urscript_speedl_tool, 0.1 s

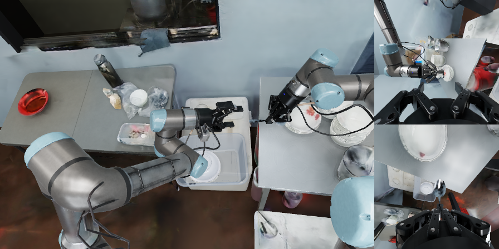R 187 870 558, -46 88 -11, 24 0 -97, 5. L 64 803 544, 91 36 20, -35 93 -8, 88. Camera 1072, -13 83 55, 99 16 0

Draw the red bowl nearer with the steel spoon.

speedl(in_tool([0.000, 0.000, 0.000, 0.00, 0.00, 0.00]), a=5) # right
rq_move(255) # right
speedl(in_tool([0.000, 0.000, 0.000, 0.00, 0.00, 0.00]), a=5) # left
rq_move(0) # left
